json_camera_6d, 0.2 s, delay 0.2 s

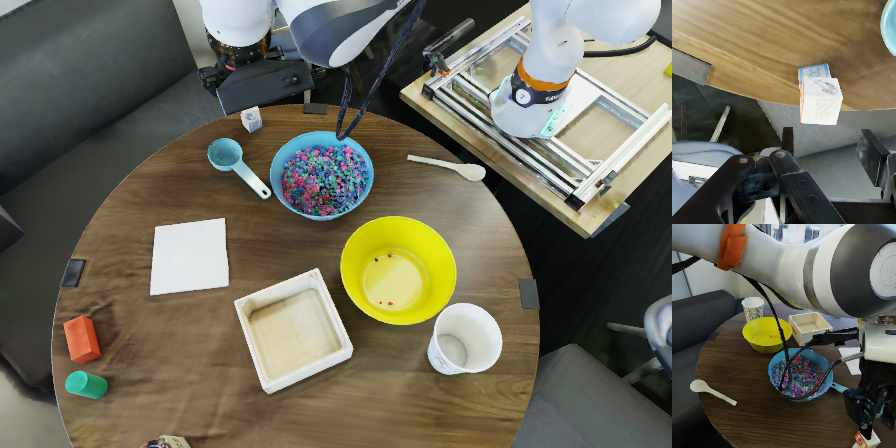R -161 -236 775, -15 16 98, -91 35 -20, 50. Camera 677, 1 -46 -89
{"arm": {"position": [-0.161, -0.236, 0.775], "rotation": [0.376, 0.922, -0.089, -0.914, 0.353, -0.199], "gripper": 0.050}}

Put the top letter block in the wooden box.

{"arm": {"position": [-0.160, -0.225, 0.790], "rotation": [0.347, 0.933, -0.100, -0.928, 0.325, -0.184], "gripper": 0.050}}
